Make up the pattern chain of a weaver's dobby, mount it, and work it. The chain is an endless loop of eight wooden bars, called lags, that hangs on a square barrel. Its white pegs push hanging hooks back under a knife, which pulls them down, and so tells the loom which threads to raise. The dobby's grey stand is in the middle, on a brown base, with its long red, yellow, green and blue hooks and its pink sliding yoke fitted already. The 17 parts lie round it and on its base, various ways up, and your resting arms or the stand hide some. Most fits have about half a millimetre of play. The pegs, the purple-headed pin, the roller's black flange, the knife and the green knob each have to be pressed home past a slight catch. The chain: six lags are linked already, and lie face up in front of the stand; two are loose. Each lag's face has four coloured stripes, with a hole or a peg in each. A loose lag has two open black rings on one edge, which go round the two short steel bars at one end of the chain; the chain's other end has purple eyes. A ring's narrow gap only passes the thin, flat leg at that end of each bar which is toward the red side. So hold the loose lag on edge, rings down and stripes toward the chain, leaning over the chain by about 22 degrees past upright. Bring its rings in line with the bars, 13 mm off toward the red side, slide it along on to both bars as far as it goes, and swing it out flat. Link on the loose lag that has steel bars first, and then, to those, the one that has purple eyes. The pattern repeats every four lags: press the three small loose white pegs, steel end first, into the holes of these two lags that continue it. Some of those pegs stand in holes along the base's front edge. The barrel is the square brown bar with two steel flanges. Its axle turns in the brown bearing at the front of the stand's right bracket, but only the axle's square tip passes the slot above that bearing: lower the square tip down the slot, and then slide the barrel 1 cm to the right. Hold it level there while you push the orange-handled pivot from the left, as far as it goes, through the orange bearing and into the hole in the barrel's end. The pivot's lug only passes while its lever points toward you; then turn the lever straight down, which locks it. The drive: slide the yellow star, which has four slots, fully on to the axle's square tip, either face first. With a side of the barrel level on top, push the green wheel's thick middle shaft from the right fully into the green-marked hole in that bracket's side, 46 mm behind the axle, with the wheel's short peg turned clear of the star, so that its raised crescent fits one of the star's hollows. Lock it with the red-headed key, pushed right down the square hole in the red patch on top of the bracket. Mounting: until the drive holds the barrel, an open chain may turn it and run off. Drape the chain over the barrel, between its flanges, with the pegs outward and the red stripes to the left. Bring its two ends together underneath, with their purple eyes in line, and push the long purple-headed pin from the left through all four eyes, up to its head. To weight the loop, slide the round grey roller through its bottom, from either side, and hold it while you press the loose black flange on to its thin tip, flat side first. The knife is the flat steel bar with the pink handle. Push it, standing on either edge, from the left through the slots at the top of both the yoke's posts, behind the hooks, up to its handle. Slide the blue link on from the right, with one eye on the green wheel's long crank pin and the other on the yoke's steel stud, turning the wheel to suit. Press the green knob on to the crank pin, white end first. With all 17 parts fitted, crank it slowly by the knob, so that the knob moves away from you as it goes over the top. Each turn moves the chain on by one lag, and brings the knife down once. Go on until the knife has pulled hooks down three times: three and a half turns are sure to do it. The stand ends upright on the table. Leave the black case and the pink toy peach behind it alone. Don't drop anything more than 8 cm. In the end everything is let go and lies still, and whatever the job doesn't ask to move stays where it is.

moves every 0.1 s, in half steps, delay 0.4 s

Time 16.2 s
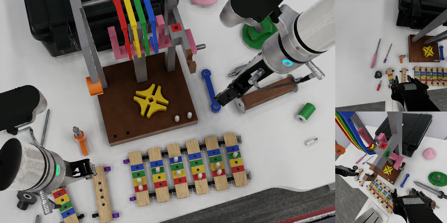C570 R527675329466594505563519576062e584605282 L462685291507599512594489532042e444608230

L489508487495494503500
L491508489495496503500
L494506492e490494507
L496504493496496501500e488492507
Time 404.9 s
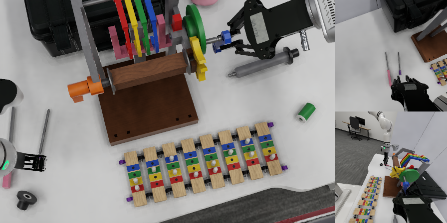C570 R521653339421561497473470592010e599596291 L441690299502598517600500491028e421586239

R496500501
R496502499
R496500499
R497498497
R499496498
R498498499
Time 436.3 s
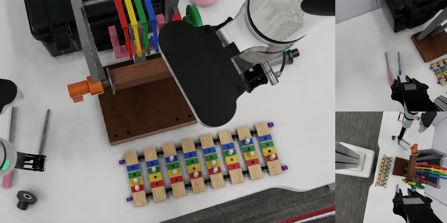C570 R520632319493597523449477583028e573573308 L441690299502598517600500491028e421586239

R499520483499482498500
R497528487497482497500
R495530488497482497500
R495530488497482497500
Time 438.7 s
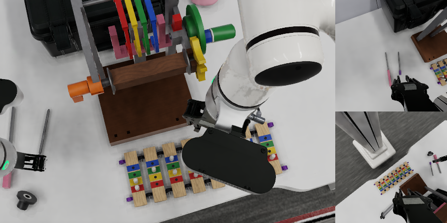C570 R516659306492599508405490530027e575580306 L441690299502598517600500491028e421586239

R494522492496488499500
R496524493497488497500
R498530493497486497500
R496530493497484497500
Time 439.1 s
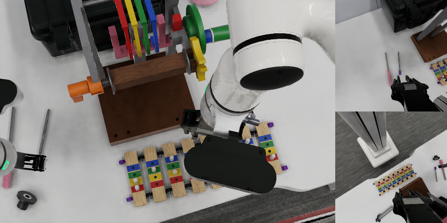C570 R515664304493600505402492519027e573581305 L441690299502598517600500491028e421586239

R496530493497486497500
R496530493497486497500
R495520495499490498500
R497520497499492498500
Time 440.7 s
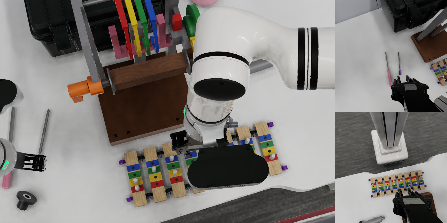C570 R512682303498600498401498488027e565585300 L441690299502598517600500491028e421586239

R499508502501494498500
R499508496
R499508496498496499500
R501508498
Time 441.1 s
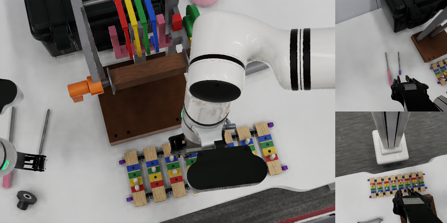C570 R512684303499600498401499485027e563584300 L441690299502598517600500491028e421586239

R499508498
R499508498500498500500
R499508498498496499500e489490501
R501506498e489488503
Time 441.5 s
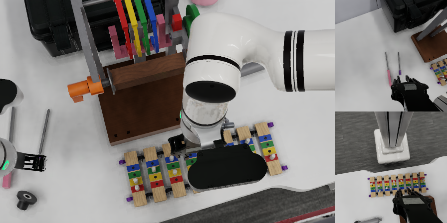C570 R512685303500600497402499481027e562584299 L441690299502598517600500491028e421586239

R498504501500498500500
R499506502
R501506498501496498500
R499506498
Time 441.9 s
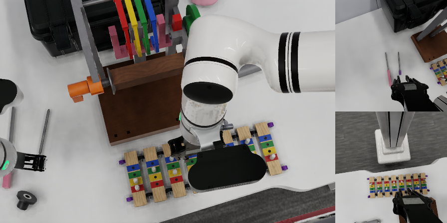C570 R512687303500600496402499480027e560584299 L441690299502598517600500491028e421586239

R499506498498496499500
R499504498
R499502498
R499502496
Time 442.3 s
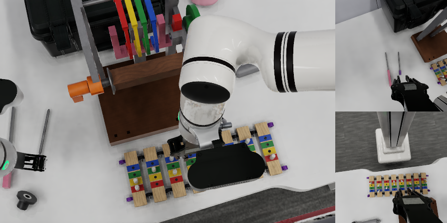C570 R512688303501600497402500478027e559584299 L441690299502598517600500491028e421586239

hold
hold
hold
hold
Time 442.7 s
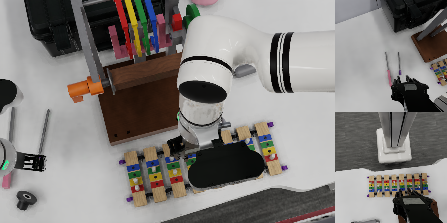C570 R512689303501600496403500477027e559584298 L441690299502598517600500491028e421586239

R501510496
R501518496
R501522496
R501520498
R501518498
R502516499
R501514496
R502512499
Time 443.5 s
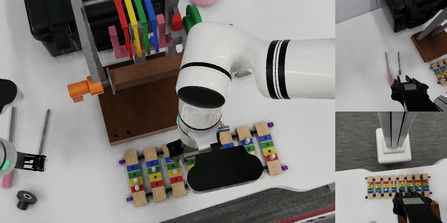C570 R511692303501600496403500476027e558585297 L441690299502598517600500491028e421586239

R501512498e492494500
R502512501e490494499
R498506501
R499506502
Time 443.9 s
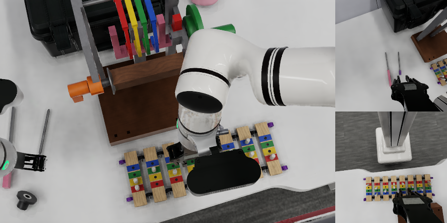C570 R511695302501600496403500477027e557587295 L441690299502598517600500491028e421586239

R500508500
R500508500
R499506498
R499504498
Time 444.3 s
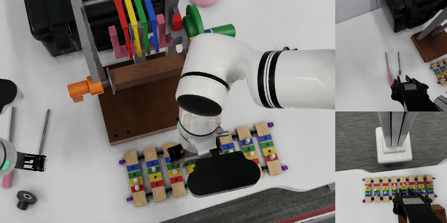C570 R512697302501600496403500477027e555586295 L441690299502598517600500491028e421586239

R501504498
R500506500
R500508500
R501506498
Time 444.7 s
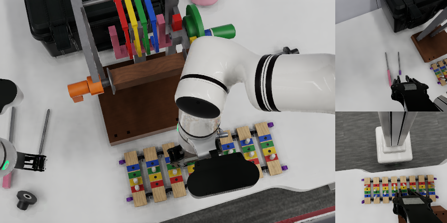C570 R512698302501600496403500476027e555587294 L441690299502598517600500491028e421586239

R499506498e492494500
R500506500e492494500
R497504503
R498504499
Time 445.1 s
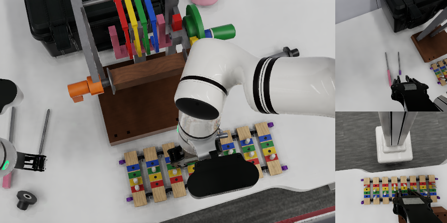C570 R512699302501600496403500476027e554587293 L441690299502598517600500491028e421586239

R498502499
R500502500
R499500502502500501482
R500500500502500501482
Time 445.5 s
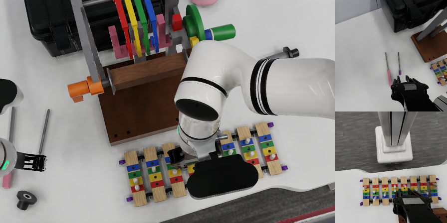C570 R512700302501600496403500477027e553587293 L441690299502598517600500491028e421586239

R499500502500500500487
R501500502500500500487
R501500502501500498487
hold
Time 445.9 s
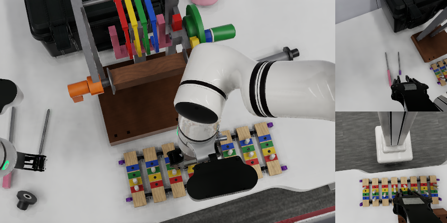C570 R512701302501600497403500476023e553587293 L441690299502598517600500491028e421586239

hold
hold
hold
R501474502
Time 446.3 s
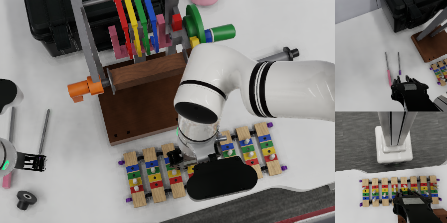C570 R512701302501600496403500476023e553587292 L441690299502598517600500491028e421586239

R501450502
R502436507
R503436511
R501436511
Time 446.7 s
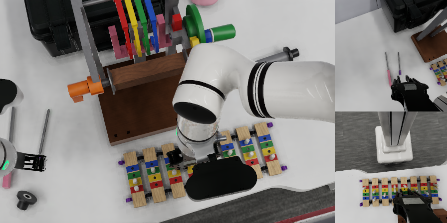C570 R512700301501600496403500477023e553586293 L441690299502598517600500491028e421586239

R499436510
R500436508
R500434506
R500434506
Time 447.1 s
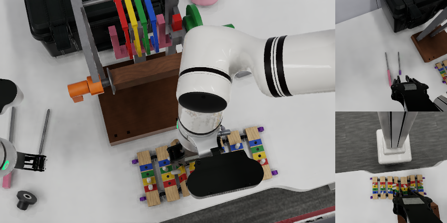C570 R512689301501600496403500476023e557580300 L441690299502598517600500491028e421586239

R498434506
R498436508
R498436506
R498434506502504501490
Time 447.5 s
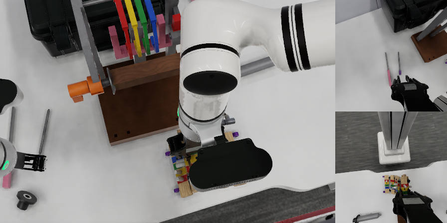C570 R512676301502600496403501476023e559573305 L441690299502598517600500491028e421586239

R498434506501506502490
R495436505501518502490e514474510
R495440505503530503490
R491444504503534505490
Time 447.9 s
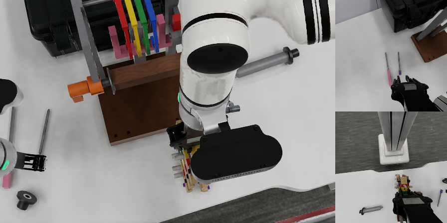C570 R512664301501600496403500477023e561565308 L441690299502598517600500491028e421586239

R491444504503536505490
R491444504505536504490
R491444504505536504490
R489444503503536505490
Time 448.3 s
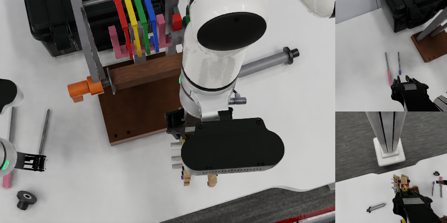C570 R511652301499600497400499493023e563560310 L441690299502598517600500491028e421586239

R491442504503536505490
R491442502503536505490
R489444503505536505490
R489444503505538504490
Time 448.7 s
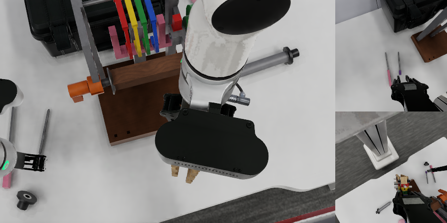C570 R509641301496600500402496521023e564554311 L441690299502598517600500491028e421586239

R489444503505536504490
R489444501503536505490e493476496
R491444502503536505490e493476496
R490450507503536505490
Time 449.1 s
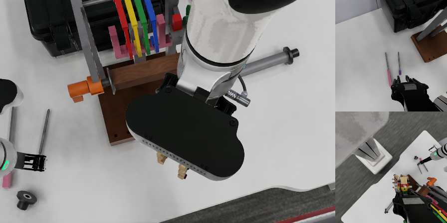C570 R507631301493600503412492547023e564548311 L441690299502598517600500491028e421586239

R486454513505536505490
R481462522505538505490
R478470527503538503490
R481482524503528503490
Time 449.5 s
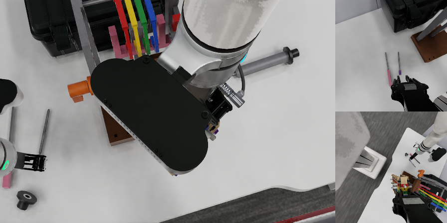C570 R505620301491599507429489569023e563543310 L441690299502598517600500491028e421586239

R487490515503516503490
R490496512501510502490
R490494514501510502490
R490496512502510501490
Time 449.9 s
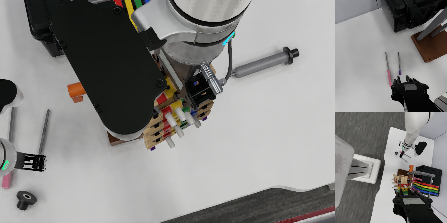C570 R502614305491599511450486585023e560538309 L441690299502598517600500491028e421586239

R491496510502510501490
R493496510502508501490
R495496509502506501490
R496496507
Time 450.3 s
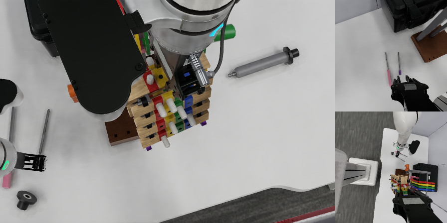C570 R500613308491599513458485589023e559538308 L441690299502598517600500491028e421586239

R496496505500504500490
R496496507499506502490
R496496507501506502490
R494496507502506501490
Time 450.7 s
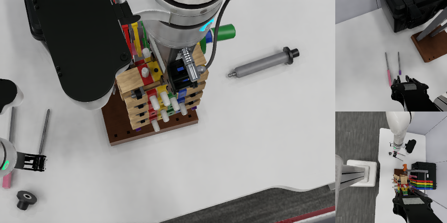C570 R499613309491599514462484591023e558537308 L441690299502598517600500491028e421586239

R496496507
R494496507500504500490
R496498507499506502490
R496498505
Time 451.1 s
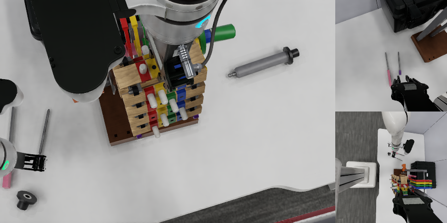C570 R499612310491599514466484593023e557537307 L441690299502598517600500491028e421586239

R496496505502504501490
R496496507502506501490
R493496509502506501490
R496498507
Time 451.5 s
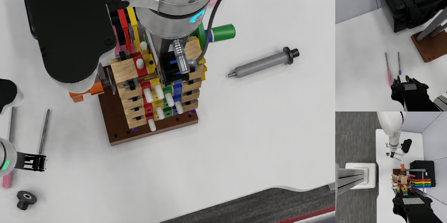C570 R498612311491599514469484594023e557537307 L441690299502598517600500491028e421586239

R497498503
hold
R499496502
R499496502
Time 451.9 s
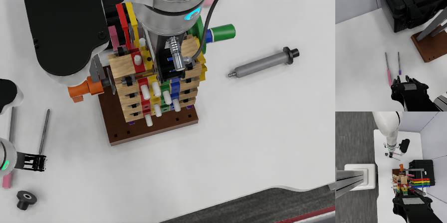C570 R497612312492599515472483594023e556537307 L441690299502598517600500491028e421586239

R499496502
R498496501
R498496501
hold
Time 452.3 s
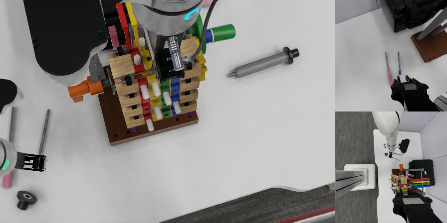C570 R497612312492599515472483595023e556537307 L441690299502598517600500491028e421586239

hold
hold
hold
hold
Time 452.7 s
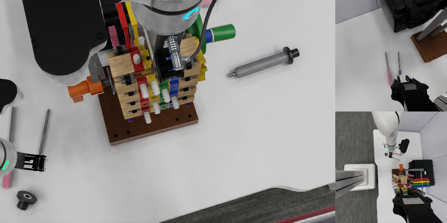C570 R497612312492598515472483594023e556537307 L441690299502598517600500491028e421586239

hold
hold
hold
hold
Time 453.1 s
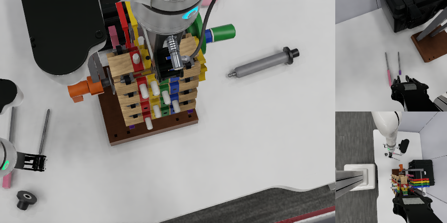C570 R497612312492598515472483595023e556537307 L441690299502598517600500491028e421586239

hold
hold
hold
hold
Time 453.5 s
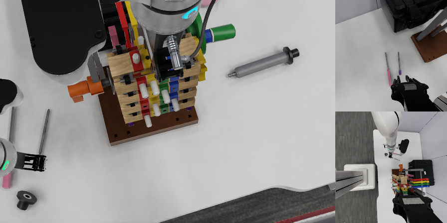C570 R497612312492598515472483595023e556537307 L441690299502598517600500491028e421586239

hold
hold
hold
hold
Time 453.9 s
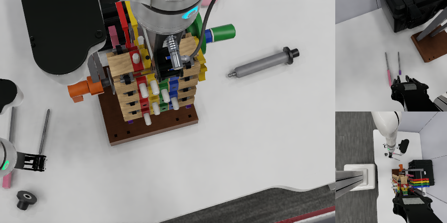C570 R497612312492598515472483594023e556537307 L441690299502598517600500491028e421586239

hold
hold
hold
hold
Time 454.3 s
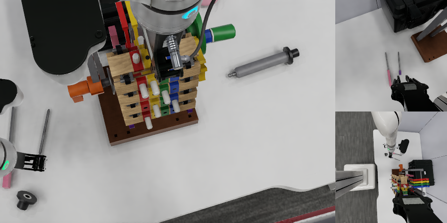C570 R497612312492598515472483594023e556537307 L441690299502598517600500491028e421586239

hold
hold
hold
hold
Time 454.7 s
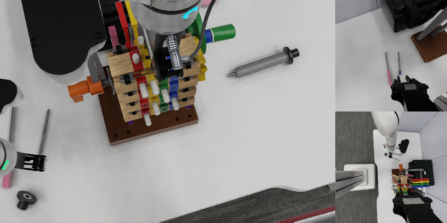C570 R497612312492598515472483595023e556537307 L441690299502598517600500491028e421586239

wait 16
R497500512
R494500521
R493502525502502501490
R493502525
R491502524
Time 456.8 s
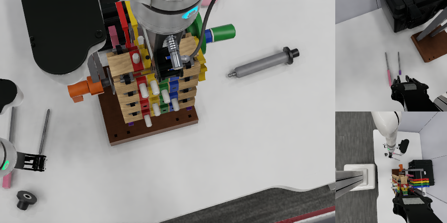C570 R497612313492598515472483595023e556537306 L441690299502598517600500491028e421586239

R491502524502500501490
R492502523
R492502523502498501490
R494502515
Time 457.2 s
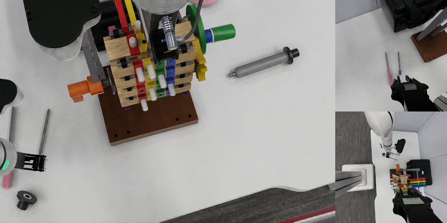C570 R496611318491598516473482595023e555537306 L441690299502598517600500491028e421586239

R497502503
R501514498498500499490
R501526498497500497490
R501522498
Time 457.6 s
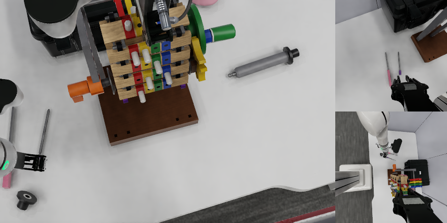C570 R494611323491598517473481594023e554537306 L441690299502598517600500491028e421586239

R501522498496500499490
R500528500494500498490
R502524501
R501522498496500499490
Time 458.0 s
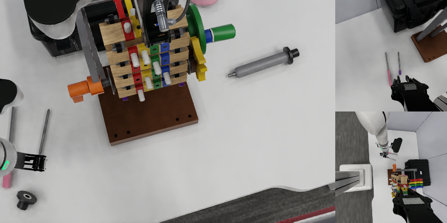C570 R494614323492598516473482595023e553539306 L441690299502598517600500491028e421586239

R501524498
R502524499496500499490
R501522498494498498490
R501522498
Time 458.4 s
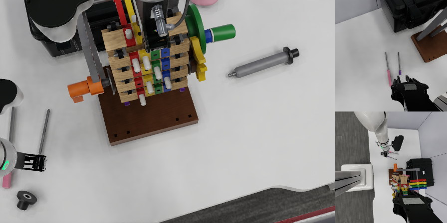C570 R494618323493599514473485595023e552541306 L441690299502598517600500491028e421586239

R501524496496500499490
R501516496
R501514498496500499490
R501516498
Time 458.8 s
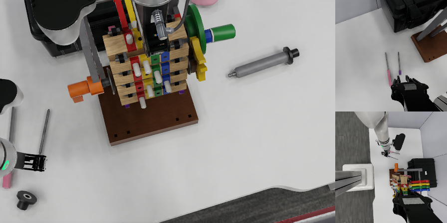C570 R494621323493599512472487595023e552543306 L441690299502598517600500491028e421586239

R501518496
R501516496496500499490
R501514498
R501514498
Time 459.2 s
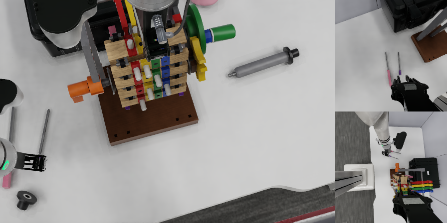C570 R494624323493599510473489595023e551545306 L441690299502598517600500491028e421586239

R501514498496498499490
R502512499
R501510496
R499510496
